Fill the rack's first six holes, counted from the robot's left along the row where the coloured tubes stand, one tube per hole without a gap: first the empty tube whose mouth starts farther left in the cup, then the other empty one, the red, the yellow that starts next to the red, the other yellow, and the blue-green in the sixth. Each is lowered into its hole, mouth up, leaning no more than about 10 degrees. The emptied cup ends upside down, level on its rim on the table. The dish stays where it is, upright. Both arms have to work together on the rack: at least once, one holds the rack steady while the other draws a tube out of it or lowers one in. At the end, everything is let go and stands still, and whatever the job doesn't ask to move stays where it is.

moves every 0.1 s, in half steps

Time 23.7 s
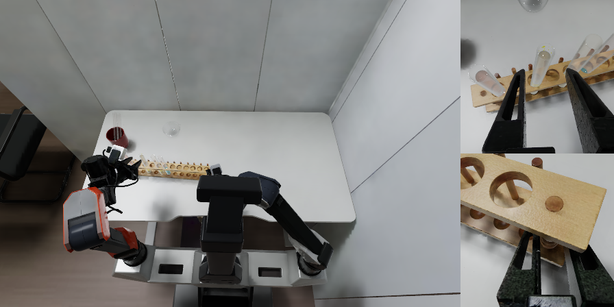C560 R486752372470550581594500535016 L415714366525549583596499471033

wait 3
L505514512505500505500
L509528523508500508500
L516542525503502505500
L516548527499502504500
L513538528
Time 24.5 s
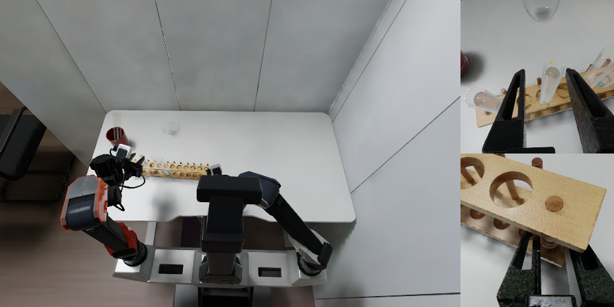C560 R486752372470550581594500535016 L416718372522545587596508472033

L513532524
L509520513
L505510503
L502502500500500500475
L502500500500500500475
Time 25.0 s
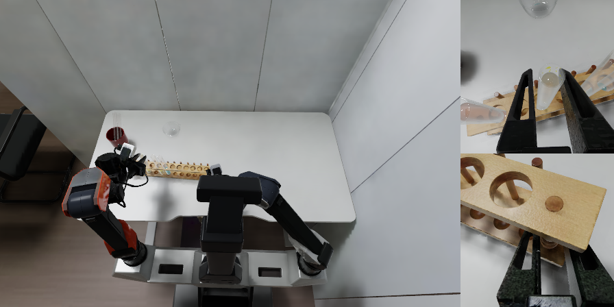C560 R486752372470550581594500535016 L417722375522546586596507471018

L502500500500500498488
L502500500500500498492
L500500500500500500492
L500500500500500500493
L497476505497500497490
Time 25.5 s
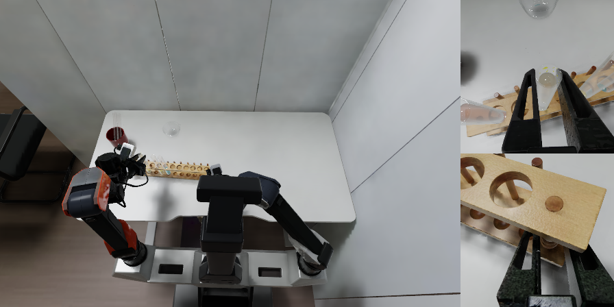C560 R486752372470550581594500535017 L417722376523547585596506472016

L491454510494500492490
L490418508496500493490
L492388506501500496490
L507388504505500497490
L523404500506500500490
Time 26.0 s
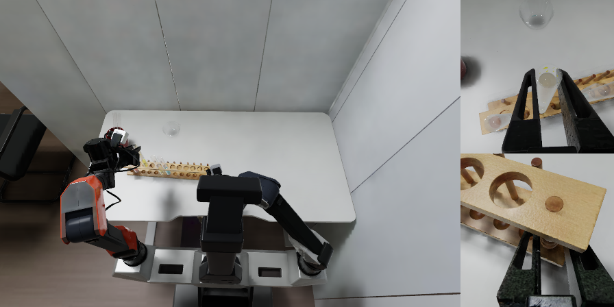C560 R486752372470550581594500535017 L417705377524552582596499472016

L534448494
L547476493504504499490
L531494493
L514498495
L502496499
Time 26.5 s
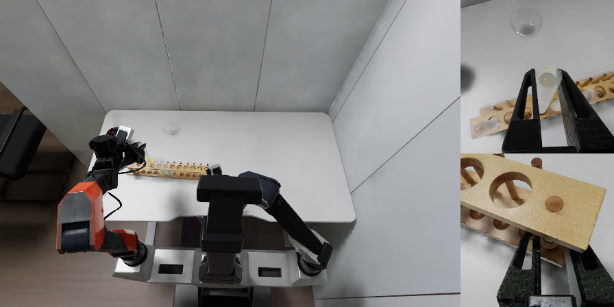C560 R486752372470550581594500535017 L423701376525550583596499471016

hold
L498496500
L498496500
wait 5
L500506500502500499490
L500512498505502497490
L499526496
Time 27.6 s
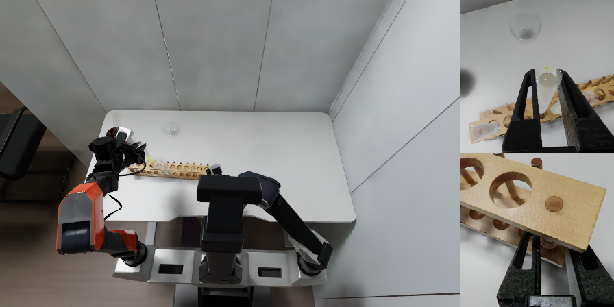C560 R486752372470550581594500535017 L423701376527547584595500470016

L497534497
L497546497499500498490
L495556495501500496490
L493568494499498496490
L493572496499498496490
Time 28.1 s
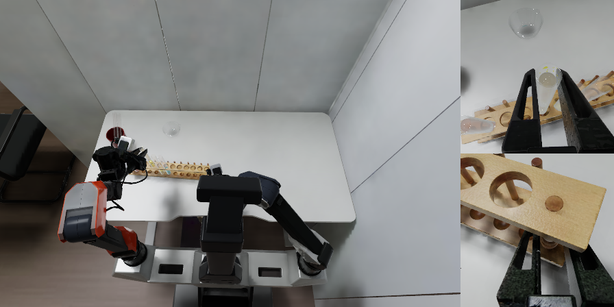C560 R486752372470550581594500534017 L422710375527542586595499470016

L497568497
L498564500494500499490
L500548502494500499490
L500540500494500499490
L500524500
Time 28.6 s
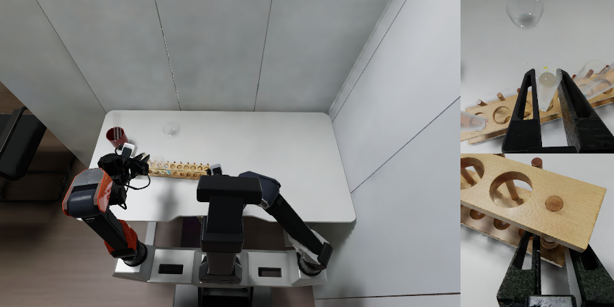C560 R486752372470550581594500534017 L422720375528542586595498470016

L500516498
L500508500496500499514
L500506500498500500508
L498486491
L495468480
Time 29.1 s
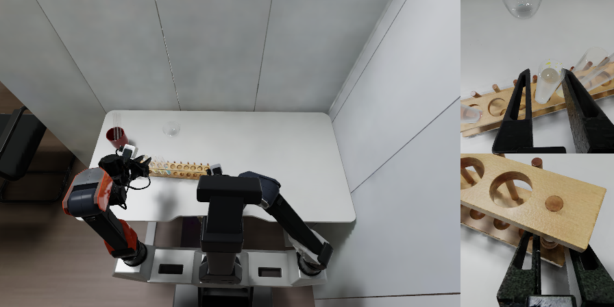C560 R486752372470550581594500534017 L422722373528546584595495470024

L487446470
L483432463508498502500
L453452467503496505509
L424472474500494506509
L405496486497486505506
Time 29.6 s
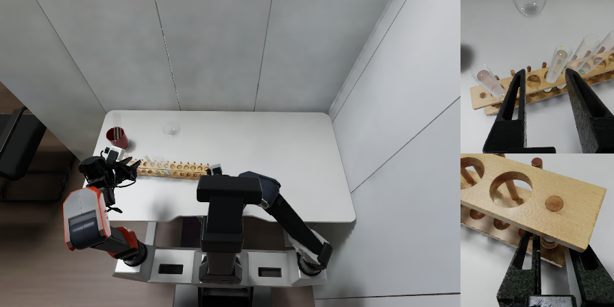C560 R486752372470550581594500534017 L413713366527546584595498470032

L403508492495486505500
L427512496493490502500
L445514498494490499500
L473508499
L488506499
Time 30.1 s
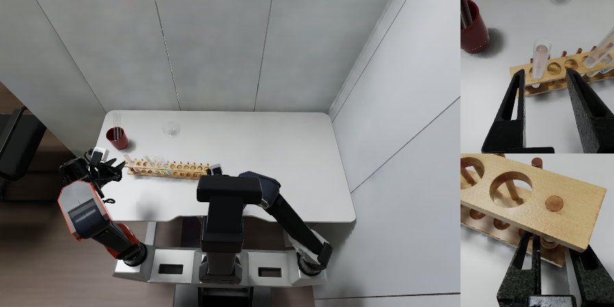C560 R486752372470550581594500534017 L400714365521549585597500476033

L496504499
L498502501
hold
hold
hold
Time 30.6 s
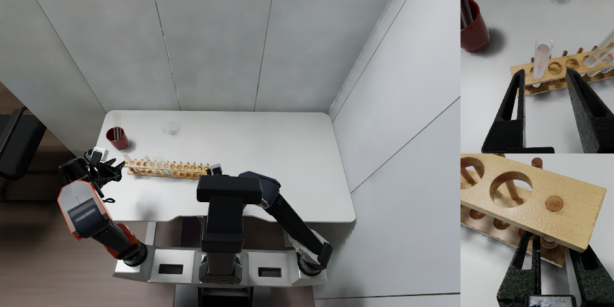C560 R486752372470550581594500534016 L399715365521549584597499476033

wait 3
L504512516506500501500
L507522531512502503500
L514536535510504501500
L514544535506502500500
L515538531
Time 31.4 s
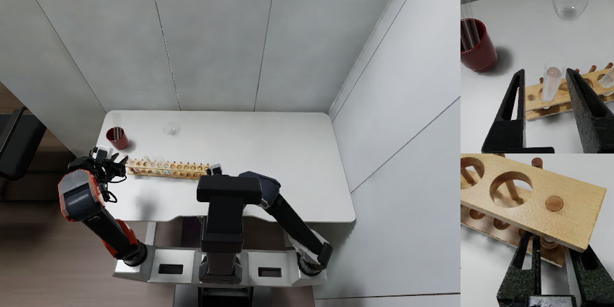C560 R486752372470550581594500534016 L400718373519541589597505477033

L516532527
L510518517
L505508505
L502502500499500498475
L500500500500500500475
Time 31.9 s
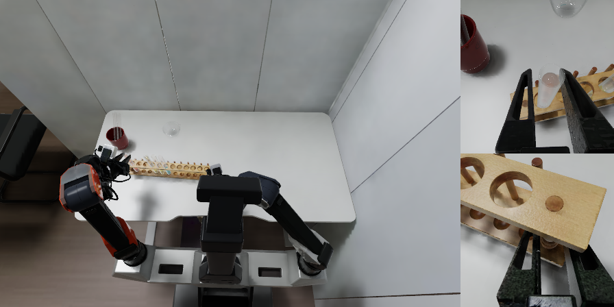C560 R486752372470550581594500534016 L402722375521542588597503476019

L500500500500500500487
L500500500500500500493
L500500500500500500492
L500500500500500500492
L500478508494500499490
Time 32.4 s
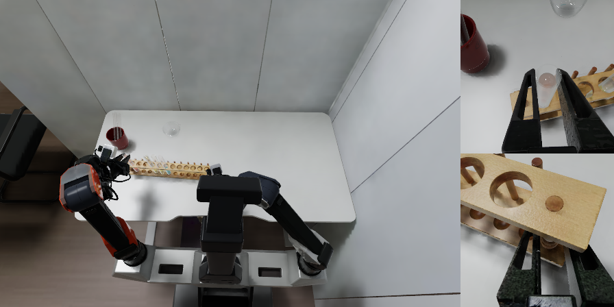C560 R486752372470550581594500534016 L401722376521543588597502476016

L497456518488500497490
L499420518492504500490
L500392516500508502490
L508386510503508503490
L515398506503508503490
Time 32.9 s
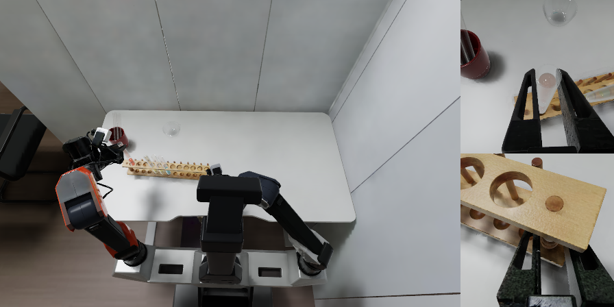C560 R486752372470550581594500535016 L402705378525551582596498472016

L546436497503508503490
L572472492504508501490
L573492488504508501490
L561496489504508501490
L535494492504506501490
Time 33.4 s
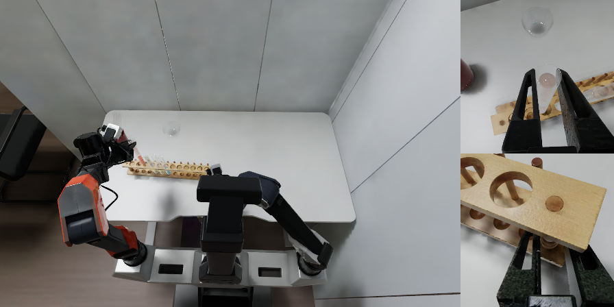C560 R486752372470550581594500535016 L415700377529550582595499468016

L516494496
L502494499
L500494500
L500494500
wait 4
L500506498
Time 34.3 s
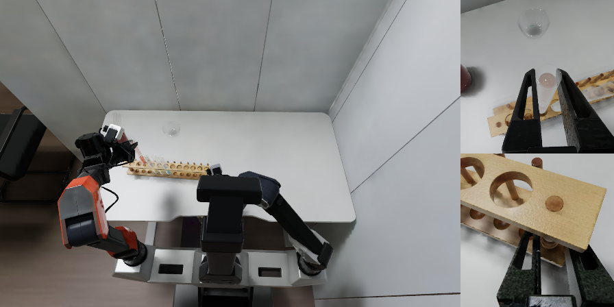C560 R486752372470550581594500535016 L416700377529549582594499467016

L500514498502500499490
L500524498
L500534498
L499546496499500496490
L498558493501500494490
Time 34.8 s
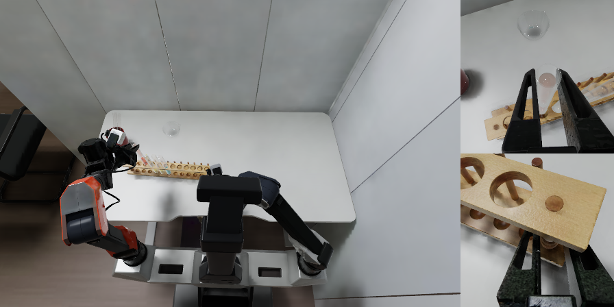C560 R486752372470550581594500534017 L416703377530546584594500466016

L494568492
L493572494499500496490
L497568497
L498564500495500497490
L500550500495500497490
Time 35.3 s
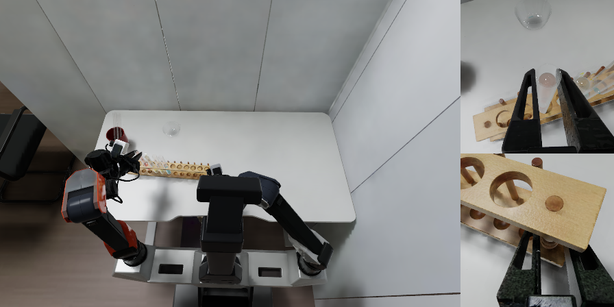C560 R486752372470550581594500534017 L415717376531543585594500466016

L500540500495500497490
L500524500
L500514500
L500506500498500500514
L500504498498500500508
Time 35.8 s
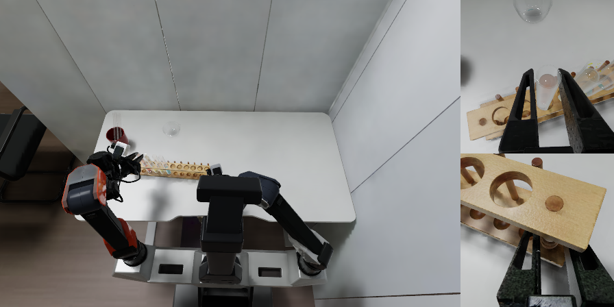C560 R486752372470550581594500534016 L415721376531544584594498466022

L500480494
L496456491
L484430514502488507509
L474422537505478514509
L474436563503466519506
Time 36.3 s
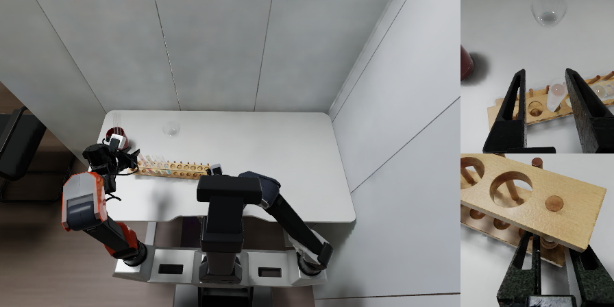C560 R486752372470550581594500534016 L411713378522548585597500475032

L469452583500454525500
L477478583496450524500
L482502580492450523500
L485520577490450524500
L484524579490448524500
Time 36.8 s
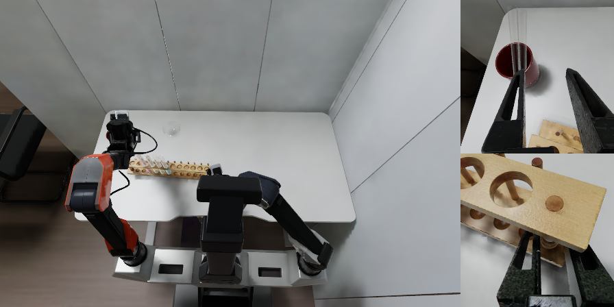C560 R486752372470550581594500534016 L399705397461547579592525531033

L484536579488448524500
L481546582488448524500
L481562582486452523500
L480574579486454523500
L479582575486456521500
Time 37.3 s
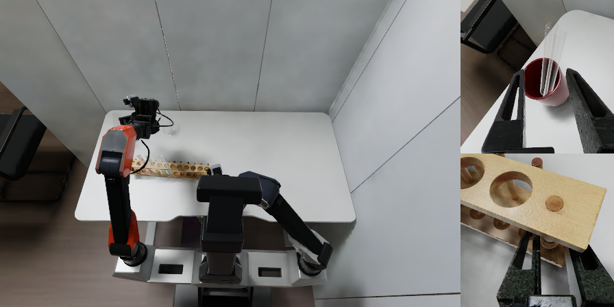C560 R486752372470550581594500534016 L392711415420537548560543567033

L480584571487458519500
L484574556488468514500
L490564541489478512500
L494546523490490506500
L499532510493498502500
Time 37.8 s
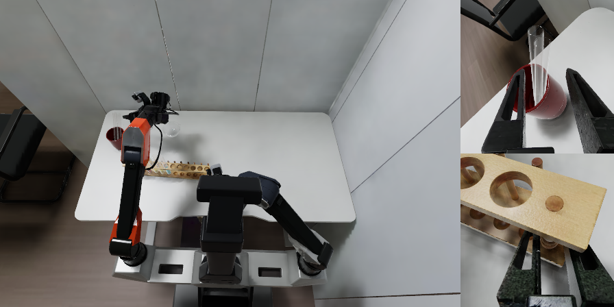C560 R486752372470550581594500534016 L389722424409531528541552575033

L500514502
hold
hold
hold
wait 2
L481508501
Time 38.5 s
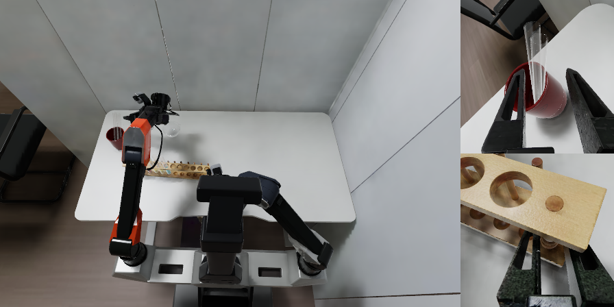C560 R486752372470550581594500534016 L389723425409531528541552575033

L464516505
L451522504
L450520504
L459514506
L466512506
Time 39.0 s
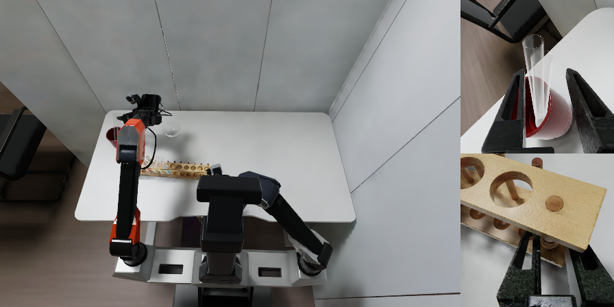C560 R486752372470550581594500534016 L380726427409531528541552575033

L481508503
L490508499
L498508500498500500475
L500506500498502500475
L500506500498500500487
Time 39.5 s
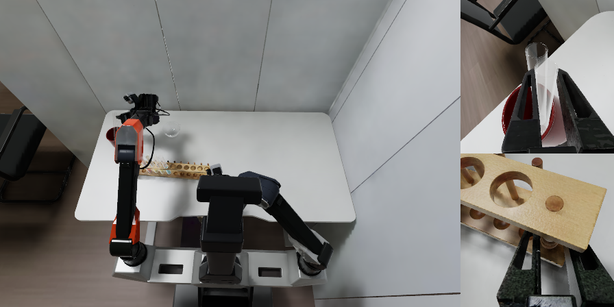C560 R486752372470550581594500534016 L378726427409531528540552575016

L500506500500500498492
L500508500498500500492
L500506500498502500492
L501482496507504496490
L500460492517504492490
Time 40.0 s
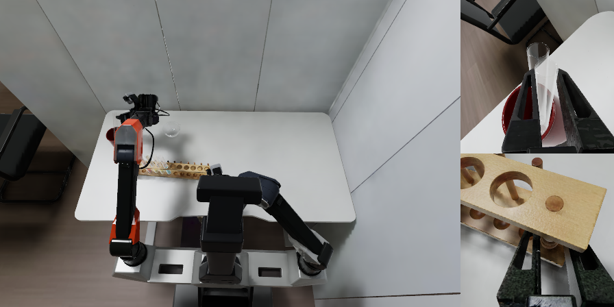C560 R486752372470550581594500534016 L378726427409531529542552575016

L501436490524506487490
L497420487527506490490
L493400480532508489490
L491394471532510489490
L487390464532512489490
